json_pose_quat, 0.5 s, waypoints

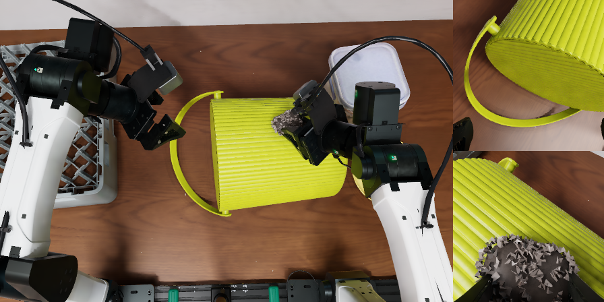R 326 -153 257, 51 55 -66, 68 -73 -7, 44. L 337 86 289, 11 -60 -79, -84 -48 25, 91. Camera 66 -15 885, 32 -1 -95, -3 -100 0
{"right": {"position": [0.326, -0.153, 0.257], "rotation": [0.182, -0.853, -0.321, -0.369], "gripper": 0.044}, "left": {"position": [0.337, 0.086, 0.289], "rotation": [0.256, 0.838, -0.439, 0.201], "gripper": 0.091}}

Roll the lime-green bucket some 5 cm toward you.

{"right": {"position": [0.321, -0.221, 0.243], "rotation": [0.164, -0.871, -0.289, -0.363], "gripper": 0.037}, "left": {"position": [0.337, 0.086, 0.290]}}
